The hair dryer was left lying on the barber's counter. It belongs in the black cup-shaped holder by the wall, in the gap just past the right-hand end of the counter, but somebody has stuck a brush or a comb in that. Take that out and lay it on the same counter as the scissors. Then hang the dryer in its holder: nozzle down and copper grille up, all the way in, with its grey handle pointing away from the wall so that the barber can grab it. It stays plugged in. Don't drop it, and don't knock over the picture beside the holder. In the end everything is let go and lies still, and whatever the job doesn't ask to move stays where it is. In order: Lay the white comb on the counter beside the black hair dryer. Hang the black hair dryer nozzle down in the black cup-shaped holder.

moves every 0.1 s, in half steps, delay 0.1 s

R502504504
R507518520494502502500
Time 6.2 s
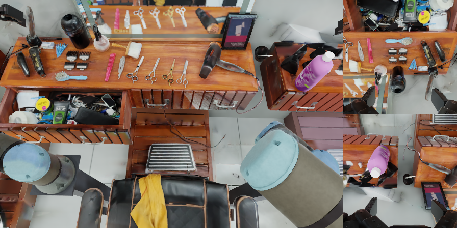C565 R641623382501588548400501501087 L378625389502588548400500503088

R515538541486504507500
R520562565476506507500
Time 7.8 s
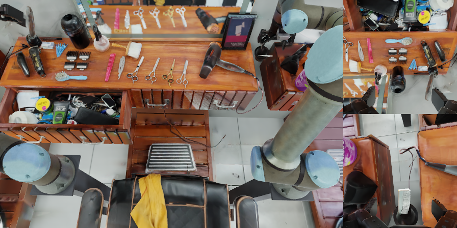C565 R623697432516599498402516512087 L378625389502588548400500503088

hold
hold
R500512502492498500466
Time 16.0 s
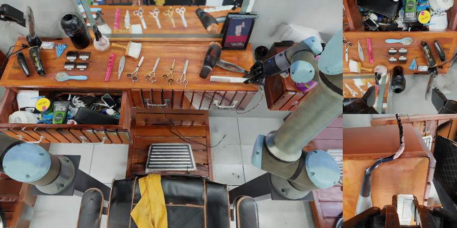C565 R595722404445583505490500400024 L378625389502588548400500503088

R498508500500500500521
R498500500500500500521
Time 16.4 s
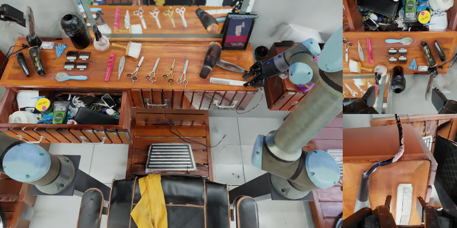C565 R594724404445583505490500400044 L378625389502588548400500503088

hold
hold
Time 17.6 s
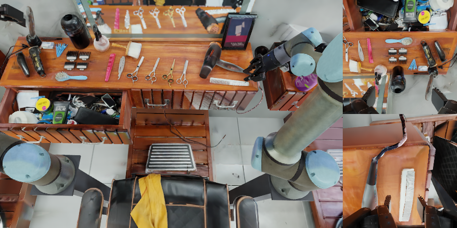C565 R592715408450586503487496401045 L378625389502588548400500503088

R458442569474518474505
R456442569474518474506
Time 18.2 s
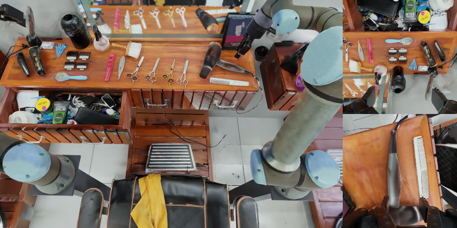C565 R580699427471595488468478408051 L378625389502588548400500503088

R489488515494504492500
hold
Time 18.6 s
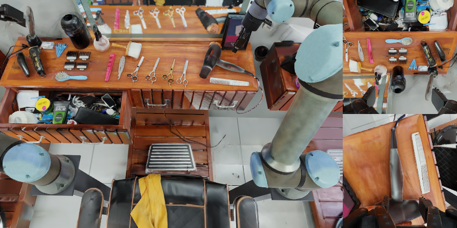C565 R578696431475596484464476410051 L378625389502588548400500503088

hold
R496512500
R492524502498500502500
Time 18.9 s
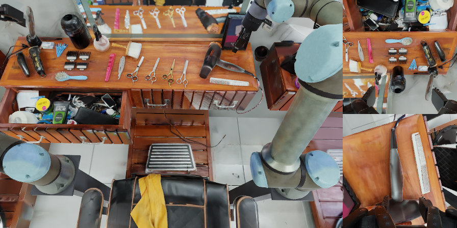C565 R578696431475596484464476410051 L378625389502588548400500503088

R490532503496500502500
R488532503
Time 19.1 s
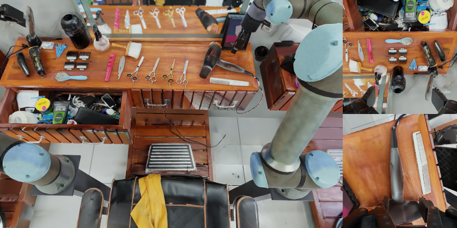C565 R578698431475596484464476410051 L378625389502588548400500503088

R488530505496498500500
R488530505496498502500
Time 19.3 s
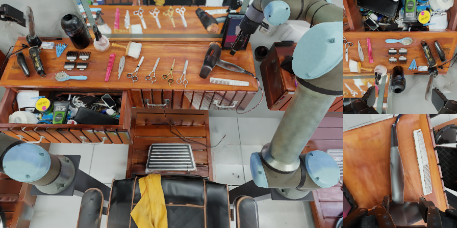C565 R577701431475595482464474410051 L378625389502588548400500503088

R492522502
R492522502
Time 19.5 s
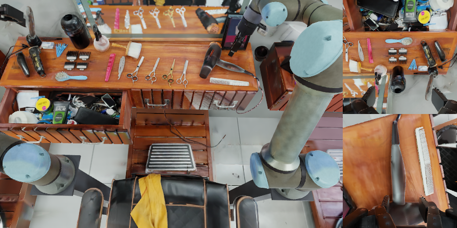C565 R576704432474595481465473410051 L378625389502588548400500503088

R490526503496500500500
R488532503
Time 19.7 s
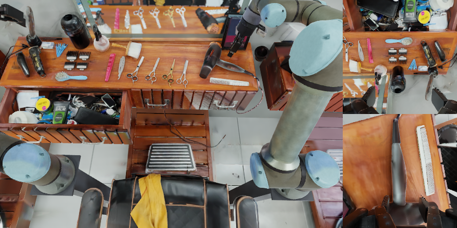C565 R575706432474595481465472410051 L378625389502588548400500503088

R488532503494500502500
R488530503
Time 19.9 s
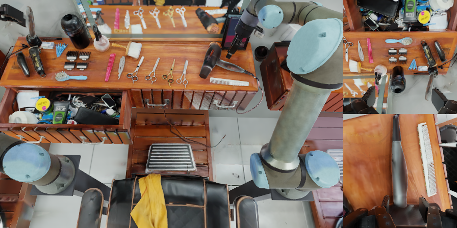C565 R574709432474594479466471411051 L378625389502588548400500503088

R488532503496500502500
R488528503496500502500
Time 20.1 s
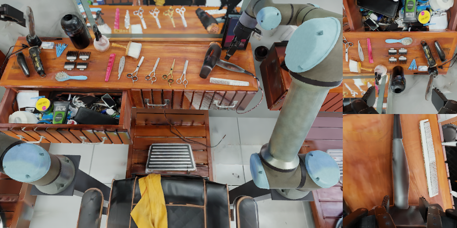C565 R573711432473594478466469411051 L378625389502588548400500503088

R490530499
R490528497494498502500
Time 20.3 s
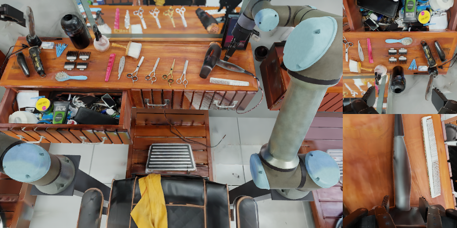C565 R572714432473593477466468412051 L378625389502588548400500503088

R490530495494498502500
R488530495494498502500
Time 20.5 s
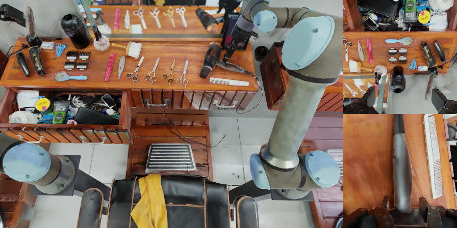C565 R571717432472593475467466412051 L378625389502588548400500503088

R488530493494500504500
R492524494
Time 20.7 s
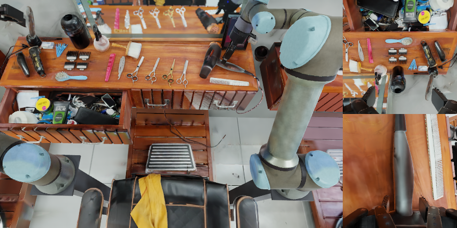C565 R571719432472592474467465412051 L378625389502588548400500503088

R496518494496500502492
R498512498500500500492
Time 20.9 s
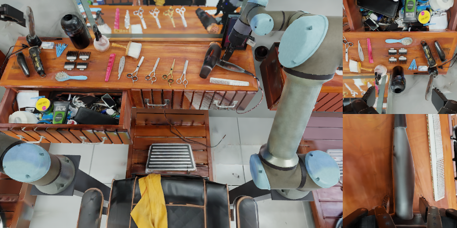C565 R569722431471591472468463413051 L378625389502588548400500503088

R496512496500500500493
R496510496
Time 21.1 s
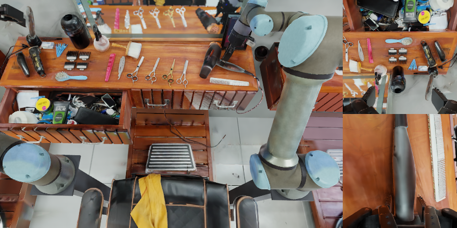C565 R569723431471591472468463413043 L378625389502588548400500503088

R498506498500500500460
R500504498500500500460
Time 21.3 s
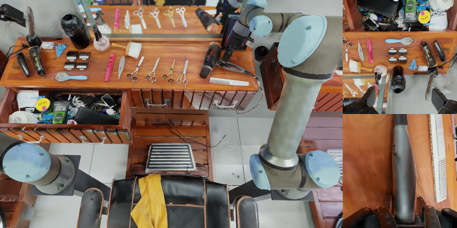C565 R569724431471591472468463413043 L378625389502588548400500503088

R500502500500500500460
R500502498500500500464
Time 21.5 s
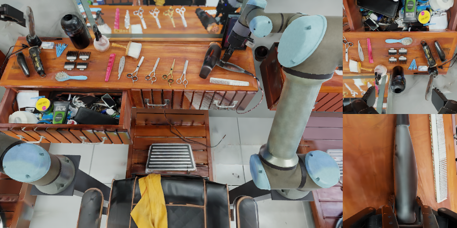C565 R569724431471591472468463413035 L378625389502588548400500503088

R500500498500500500464
R500500498500500500464
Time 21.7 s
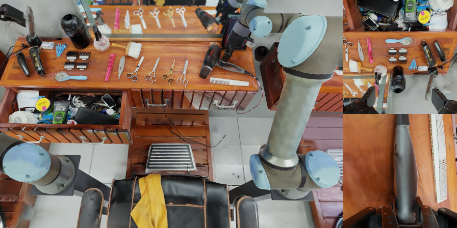C565 R569724431471591472468463413035 L378625389502588548400500503088

hold
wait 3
R505470488502504498490
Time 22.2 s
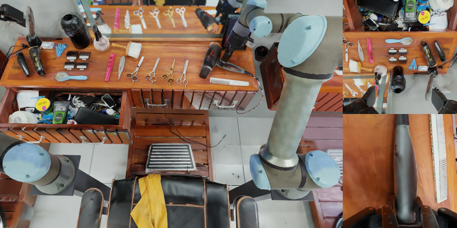C565 R569724431471592472468463413035 L378625389502588548400500503088

R513438477506506496490
R530414464514514493490
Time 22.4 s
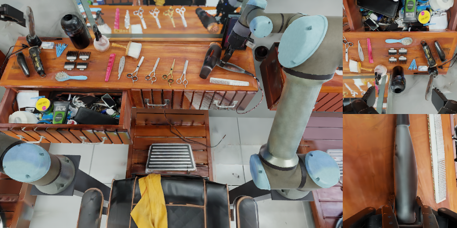C565 R569722429471592473467464413035 L378625389502588548400500503088

R542414459521518491490
R532446472516514493490
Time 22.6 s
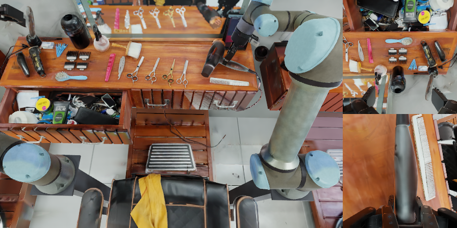C565 R571716427472593476464467413035 L378625389502588548400500503088

R513474489508506498490
R500496504
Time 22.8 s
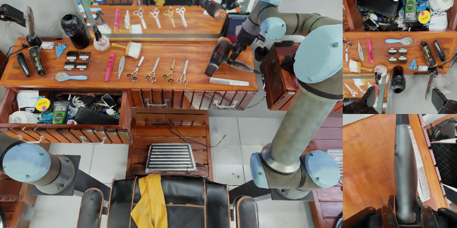C565 R575709423474595484458474413035 L378625389502588548400500503088

hold
hold
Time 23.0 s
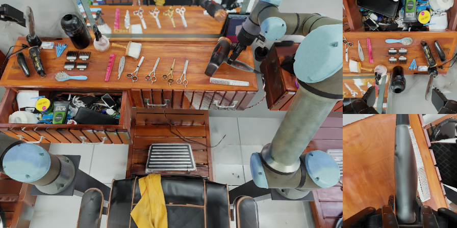C565 R575709423474595484458474413035 L378625389502588548400500503088

hold
hold
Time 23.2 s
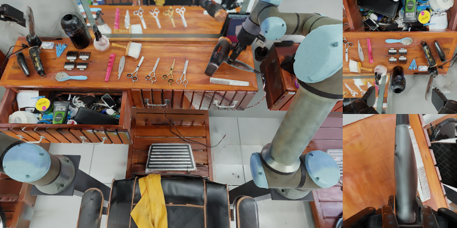C565 R575709423473595484458474413035 L378625389502588548400500503088

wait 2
R520498503504506494490
R571496508515518475490
R639486514529536454490
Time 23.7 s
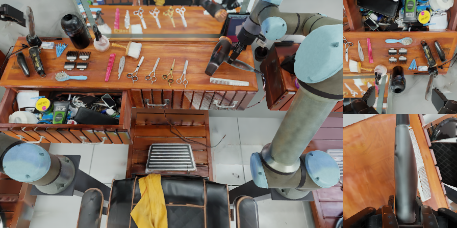C565 R577709424475596486455476414035 L378625389502588548400500503088

R687466513542552439490
R703446504548562439490
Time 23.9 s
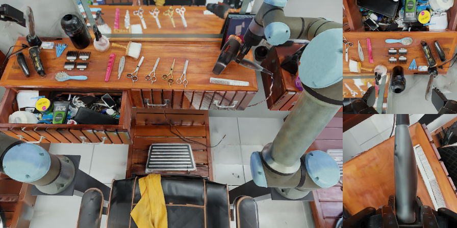C565 R590707425490599498443493418035 L378625389502588548400500503088

R678436491545558447490
R623450486532542466490
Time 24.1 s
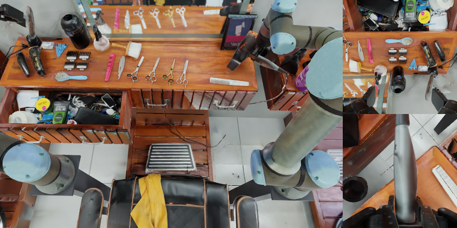C565 R609702425510599514429517432035 L378625389502588548400500503088

R558474492515520485490
R516494497504506496490
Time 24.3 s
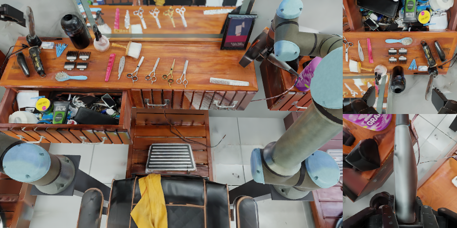C565 R619698424522595521423530443035 L378625389502588548400500503088

hold
hold
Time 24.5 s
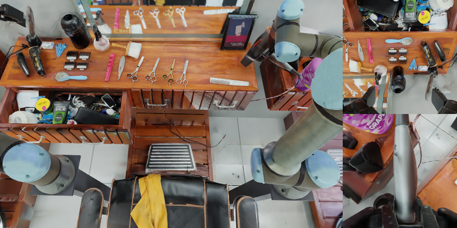C565 R620697424523595521423531444035 L378625389502588548400500503088

hold
hold
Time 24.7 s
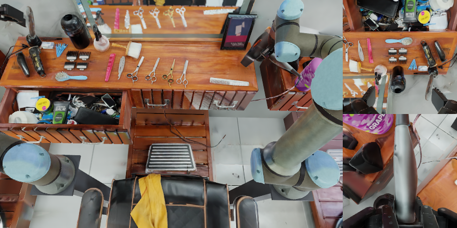C565 R620697424523595521423531444035 L378625389502588548400500503088

R502500504506506492490
R504500508509514483490
R507502510513522475490
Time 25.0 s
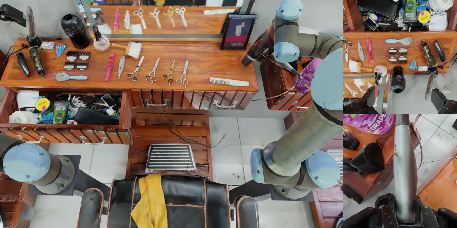C565 R620697424524595522423532445035 L378625389502588548400500503088

R509502509512526471490
R509500511514526471490
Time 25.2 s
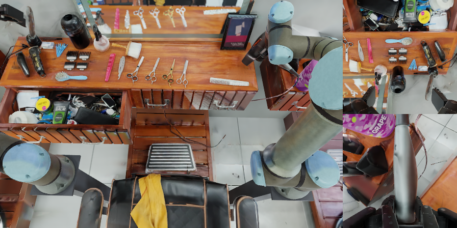C565 R621697425535591524422542454035 L378625389502588548400500503088

R509498511516526469490
R509500511516526471490
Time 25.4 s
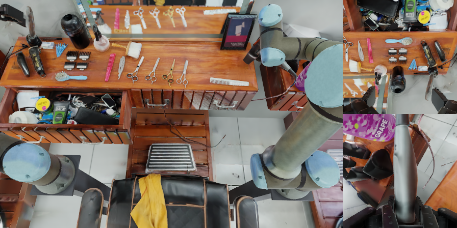C565 R622697426546586525423552462035 L378625389502588548400500503088

R507500512516526469490
R507500512514526471490
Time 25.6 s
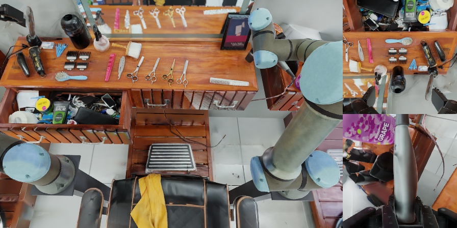C565 R622697427553581525425559469035 L378625389502588548400500503088

R507498510514526469490
R509498509514526471490
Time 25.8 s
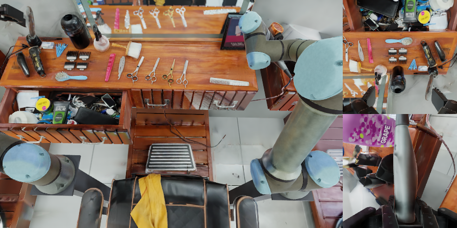C565 R623697428563574524429567478035 L378625389502588548400500503088

R509500509514526469490
R506500506509516481490
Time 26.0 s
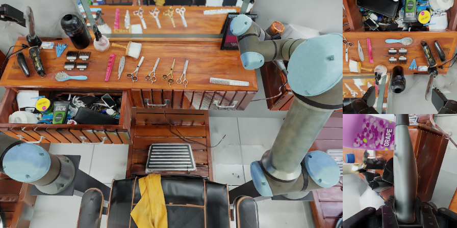C565 R623696429571567521434574488035 L378625389502588548400500503088

R502502502504508492490
hold
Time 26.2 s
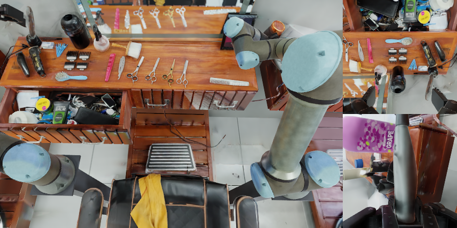C565 R624696430578560519440580495035 L378625389502588548400500503088

hold
hold
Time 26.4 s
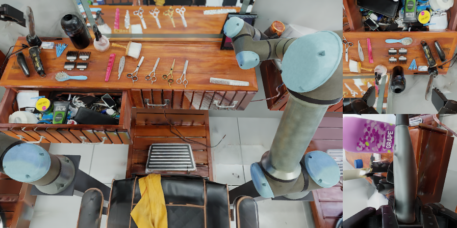C565 R624696430578560518440580495035 L378625389502588548400500503088

hold
R498500500502510496490
R496498500504520494490
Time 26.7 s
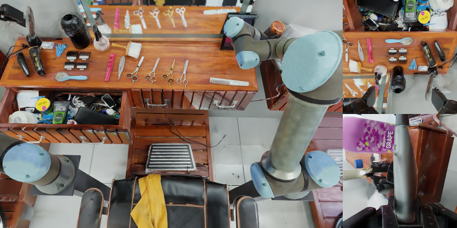C565 R624696430578560518440580496035 L378625389502588548400500503088

R496498506505526486490
R498502506507526484490
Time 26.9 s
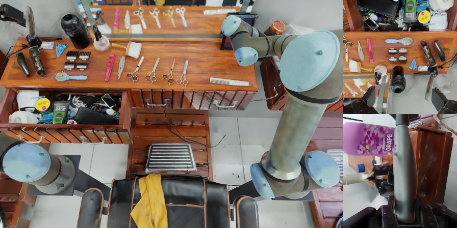C565 R624696430580558513442581501035 L378625389502588548400500503088

R501506512509520477490
R505506512513516477490
